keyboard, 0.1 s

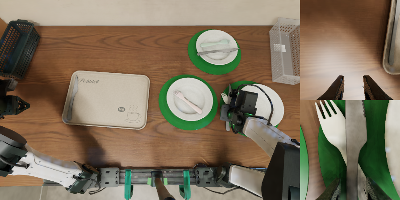R 364 765 212, 20 89 40, 97 -13 -21, 28. L -493 664 203, 24 93 27, 97 -25 0, 23. Camera 785, 1 95 33, 100 -1 0

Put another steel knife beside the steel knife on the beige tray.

R> x5 L> x1
